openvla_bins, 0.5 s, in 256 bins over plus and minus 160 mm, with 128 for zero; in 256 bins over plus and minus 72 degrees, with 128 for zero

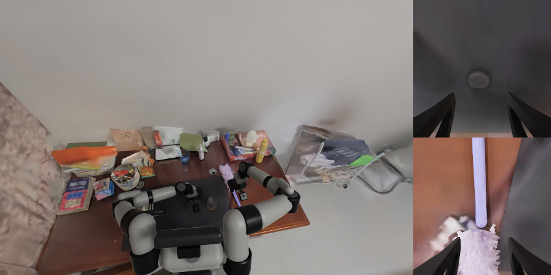R 184 332 1138, 1 65 76, -96 22 -18, 50. L -81 392 1162, -2 54 84, -98 17 -13, 54. Camera 1178, -1 -65 -76

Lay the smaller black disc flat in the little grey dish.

127 128 129 128 128 129 142 129 137 145 128 128 128 151
